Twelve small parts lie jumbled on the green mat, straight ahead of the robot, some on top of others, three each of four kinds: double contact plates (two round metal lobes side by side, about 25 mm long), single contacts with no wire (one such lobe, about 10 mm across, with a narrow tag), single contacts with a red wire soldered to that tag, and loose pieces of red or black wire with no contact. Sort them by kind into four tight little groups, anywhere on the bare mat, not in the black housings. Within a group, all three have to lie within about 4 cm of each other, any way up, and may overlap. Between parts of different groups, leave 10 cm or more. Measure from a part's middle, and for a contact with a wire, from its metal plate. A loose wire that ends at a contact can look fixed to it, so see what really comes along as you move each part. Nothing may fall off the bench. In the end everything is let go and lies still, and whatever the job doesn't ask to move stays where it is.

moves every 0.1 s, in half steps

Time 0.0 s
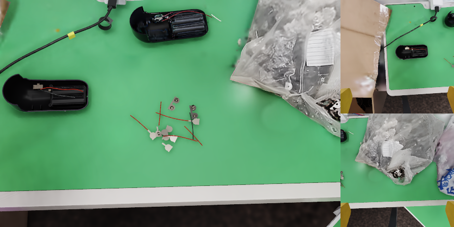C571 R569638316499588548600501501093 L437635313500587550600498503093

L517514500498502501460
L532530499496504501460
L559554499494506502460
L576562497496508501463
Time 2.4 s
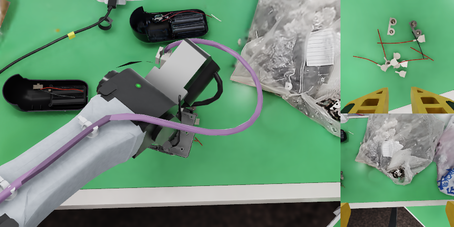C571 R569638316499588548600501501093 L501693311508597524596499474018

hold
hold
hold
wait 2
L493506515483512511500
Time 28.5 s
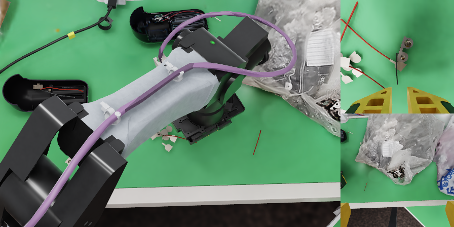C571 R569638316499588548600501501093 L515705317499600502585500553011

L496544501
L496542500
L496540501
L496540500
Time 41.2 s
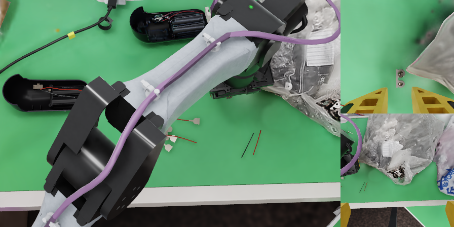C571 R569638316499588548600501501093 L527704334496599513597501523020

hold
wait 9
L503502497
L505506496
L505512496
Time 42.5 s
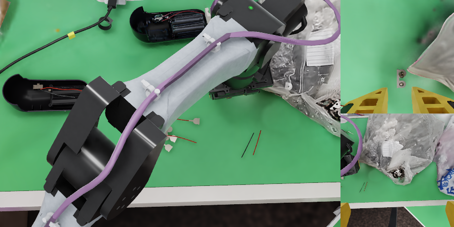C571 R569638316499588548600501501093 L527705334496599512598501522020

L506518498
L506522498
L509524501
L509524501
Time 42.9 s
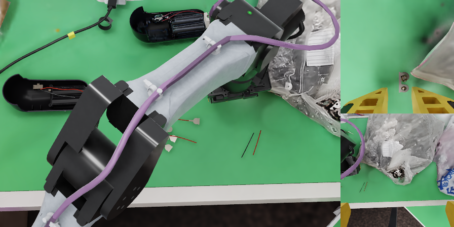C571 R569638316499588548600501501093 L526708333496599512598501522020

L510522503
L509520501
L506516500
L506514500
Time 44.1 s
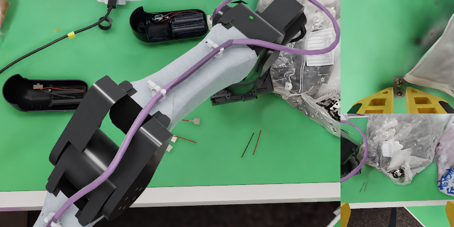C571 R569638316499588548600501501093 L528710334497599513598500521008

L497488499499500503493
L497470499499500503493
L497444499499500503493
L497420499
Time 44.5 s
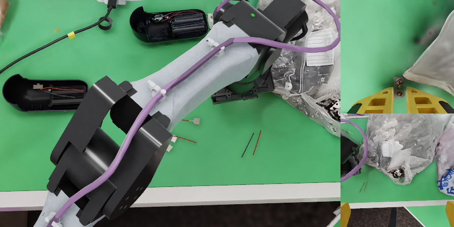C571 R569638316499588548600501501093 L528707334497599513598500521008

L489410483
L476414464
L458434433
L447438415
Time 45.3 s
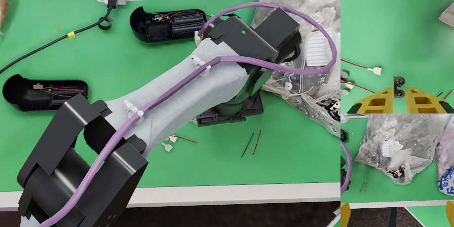C571 R569638316499588548600501501093 L521701321493599508598505520008

L502458510510496492492
L501458508510496492493
L500460506508498493492
L498468507507498495492
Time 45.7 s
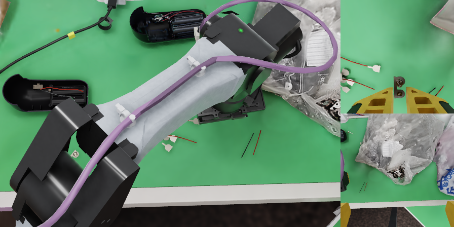C571 R569638316499588548600501501093 L522697322496599512598501521008

L498484505
L496500501
L496504501
L496504501
L496504501
L498504501
L498504501
L498504501
L498504501
L498504501
L498504501
L497504499
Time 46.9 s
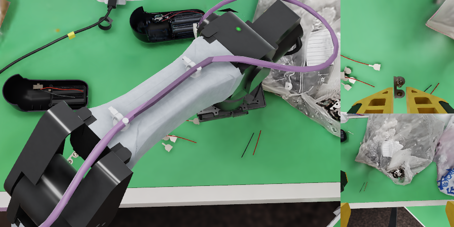C571 R569638316499588548600501501093 L522695322497599513598500522008

L499504498
L499504498
L500504500
L498504501
hold
L476506494500514500492
L453508490500528500493
L411510478500550500492
L388490480503566492492
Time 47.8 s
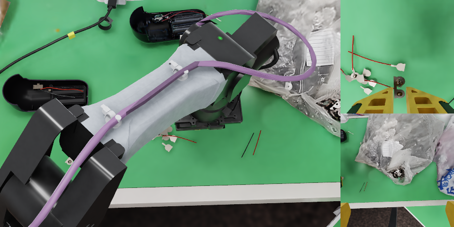C571 R569638316499588548600501501093 L511701317491599507599508509008

L373470482509584484492
L372466484511600479492
L367476477510610481493
L367486475509616484493
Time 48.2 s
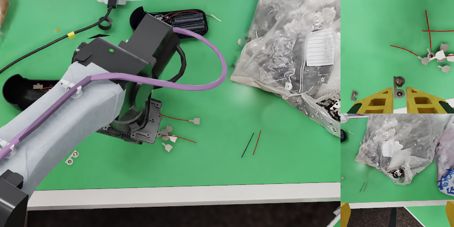C571 R569638316499588548600501501093 L483698312497600508596505472008

L377490474507616485493
L388492474507614485493
L417508478507600485493
L437526479508588486493
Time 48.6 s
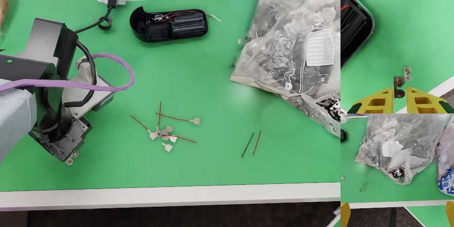C571 R569638316499588548600501501093 L462698308503600506578501438008

L475542486508564486493
L503546497512544487493
L518538508514528486493
L519534512512518487492
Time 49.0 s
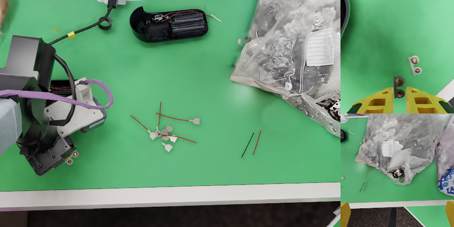C571 R569638316499588548600501501093 L457705305505600504562500421008

L519528512510512488493
L519526506507508489493
L518520502505506490493
L517516500504504488493
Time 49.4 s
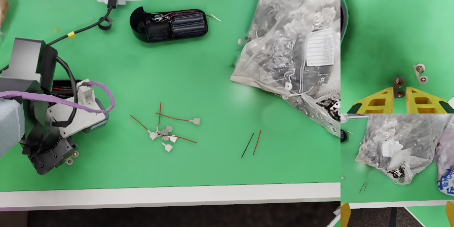C571 R569638316499588548600501501093 L457707307506600506560502420008

L517514500504504488514
L518512497504506488505
L518510496502506489500
L517510494503506490500
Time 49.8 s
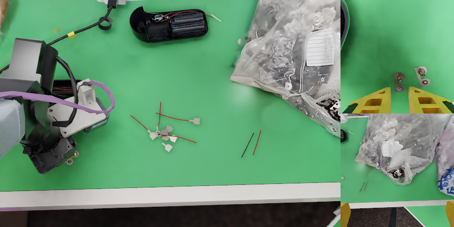C571 R569638316499588548600501501093 L457708307506600507560502420013

L517510494503504490500
L513506495501504491500
L511500502503502492500
L509480501502502495500
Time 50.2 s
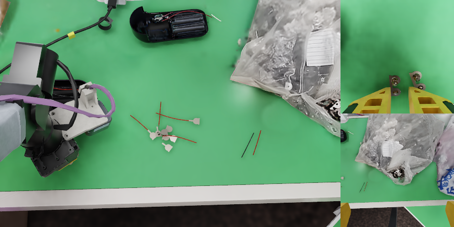C571 R569638316499588548600501501093 L458709306510599507559500419013

L504462500
L525432493496514501500
L544404488491526505500
L581414489488548509500
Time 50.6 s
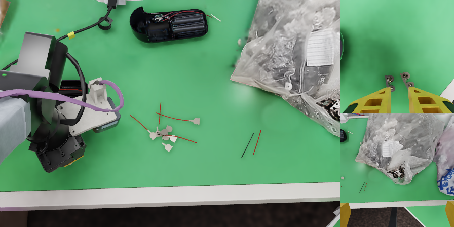C571 R569638316499588548600501501093 L464702307511599505551499414013

L600442477482562513500
L611474467475572520500
L612492468474578527500
L601494479479578529500
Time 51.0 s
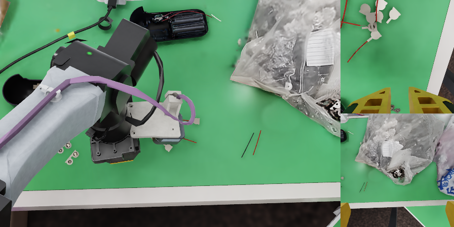C571 R569638316499588548600501501093 L484698305508600495518493402013

L591488487483578528500
L569490495490566525500
L551494500493554522500
L526508507499534515500
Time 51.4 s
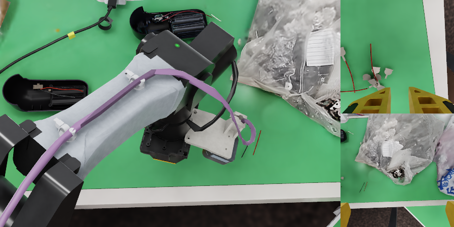C571 R569638316499588548600501501093 L502698305499599489482489402013

L515518522507518508500
L509524531514508503500
L519526544520504497500
L517528540518502497500
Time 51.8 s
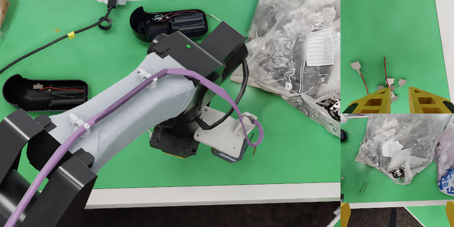C571 R569638316499588548600501501093 L506701309502600494475495403013

L513528534515502501500
L502520523510502505500
L497514514507500506500
L492510507505500509500
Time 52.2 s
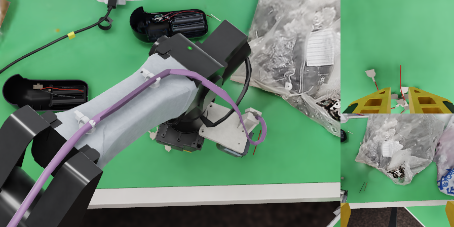C571 R569638316499588548600501501093 L509703311505600498474500403013

L489510504504500509500
L488510502504500509500
L486510503502500510500
L490508502501500508500
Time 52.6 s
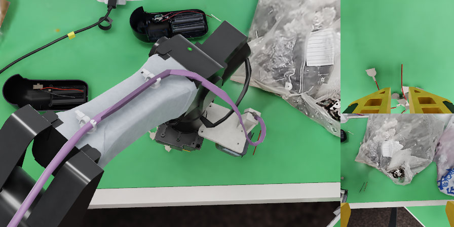C571 R569638316499588548600501501093 L508704312503600499474500403013

L492506501500500506500
L496500500
hold
hold
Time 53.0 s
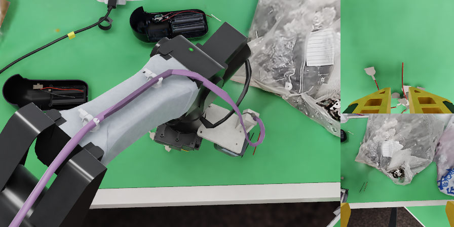C571 R569638316499588548600501501093 L507705312501600500474500403013

hold
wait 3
L500502496500500500506
L503506492500500500506
L504514494
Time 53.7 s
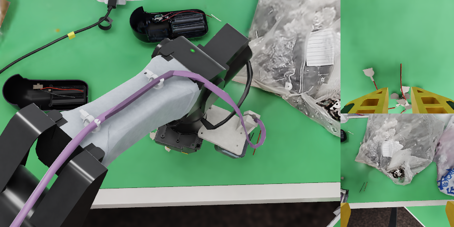C571 R569638316499588548600501501093 L507704312501600500473500404018

L500522496
L499528498
L501534502
L504530505
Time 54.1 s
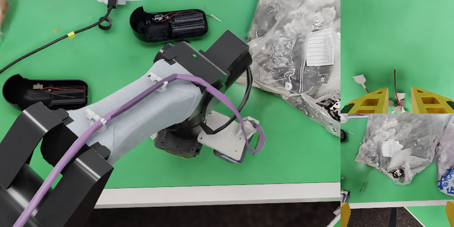C571 R569638316499588548600501501093 L507707310499600498473498404018

L505526507
L505518509
L505514509
L505510507
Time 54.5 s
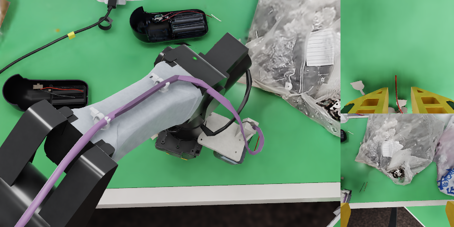C571 R569638316499588548600501501093 L507709311500600499473498404018

L504510505
L502510506
L501510504
L501508504
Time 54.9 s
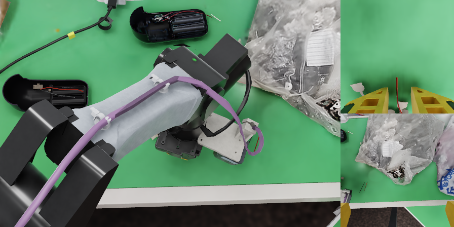C571 R569638316499588548600501501093 L507710311500600499473499404018

L501504504
L501506504502498499488
L501506504502498499488
L501506502500498500494
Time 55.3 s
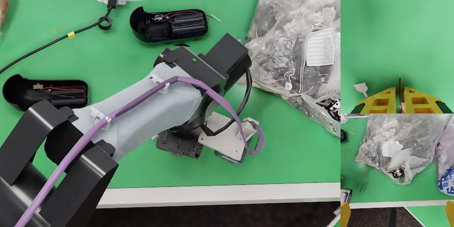C571 R569638316499588548600501501093 L508710311501600500473500404004

L500504500
L499504498500498500496
L499504498
L499504498
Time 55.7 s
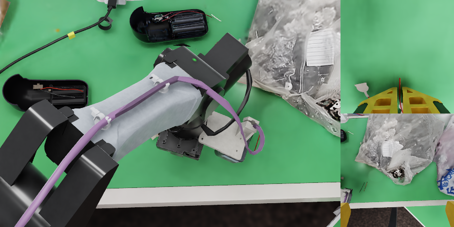C571 R569638316499588548600501501093 L508710311501600500474501404001

L499504498
L499504498
L499486498
L499470498
L499444498
L499418498
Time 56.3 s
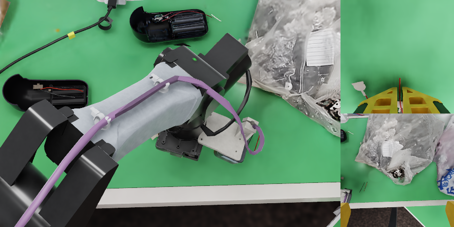C571 R569638316499588548600501501093 L507709311499600499474499403001

L493404505
L486396509
L469416509
L458434514
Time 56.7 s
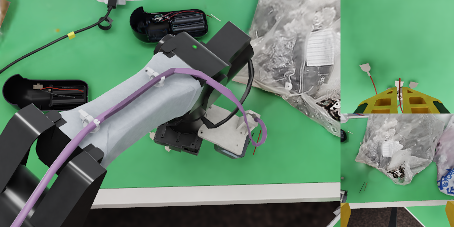C571 R569638316499588548600501501093 L506702311499600498474498403001

L465446515504502494500
L476456509503504497500
L487460499503506497500
L492462497503504497500
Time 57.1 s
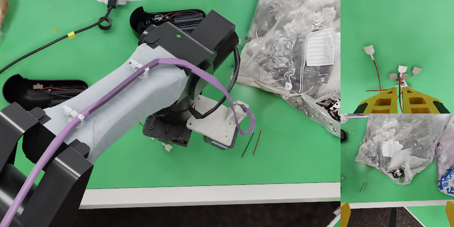C571 R569638316499588547600501501093 L503701313499600498476498403001

L493460498505504496500
L493462498505504496500
L495464498503504497500
L497476497
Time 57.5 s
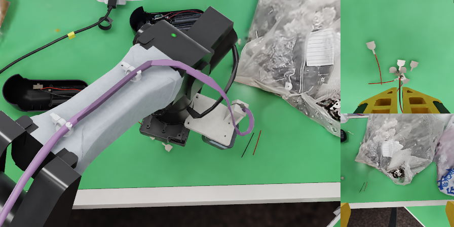C571 R569638316499588547600501501093 L502697313500600500474500403001

L499490498
hold
L504498505
L505498507
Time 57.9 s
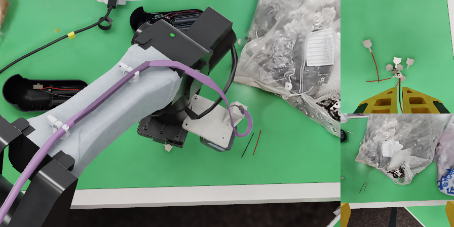C571 R569638316499588547600501501093 L502696312499600499473499404001

L505498507
L505498507
L504500505
L503502503
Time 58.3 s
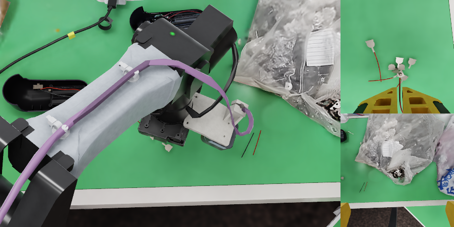C571 R569638316499588547600501501093 L502695313500600499473500404001

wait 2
L500504500
L500504500
L500504500
L500504500
L500504500
L500504500
L500504500
L526508496499484496500
L553510493498470494500
L598510489498448490500
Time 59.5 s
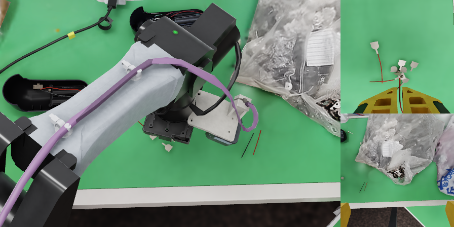C571 R569638316499588547600501501093 L505696313502600500481500402001

L634508481500432487500
L653506474499420485500
L653504474500410483500
L627522480499416485500
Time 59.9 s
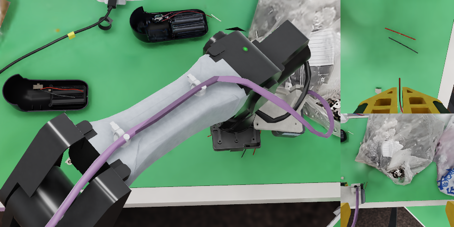C571 R569638316499588547600501501093 L528696310508600503513502401001

L603538485500424487500
L564556493499446492500
L539562502500466494500
L524552506502480495500
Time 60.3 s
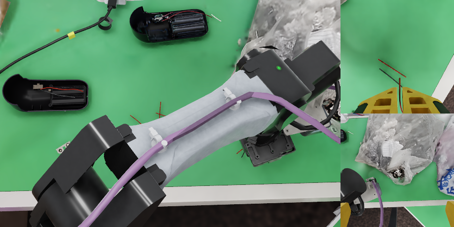C571 R569638316499588547600501501093 L537702308510599504537500407001

L516548503503488497500
L508544499502494499500
L507542497
L507538495
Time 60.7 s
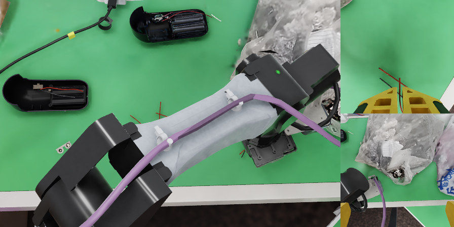C571 R569638316499588547600501501093 L538704309511599505540500408001

L505536496
L504532494500498500514
L502528495501498502507
L502528493
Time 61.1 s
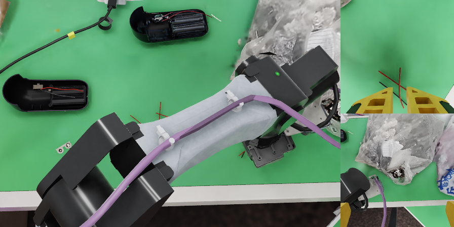C571 R569638316499588547600501501093 L538706309512599505540500408007

L502526493
L502526495
L502522495
L503514497
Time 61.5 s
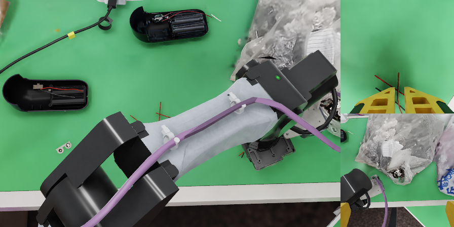C571 R569638316499588547600501501093 L538708308511599505541500409005

L503486497
L500462500
L473426497498482505515
L451388495497462508515
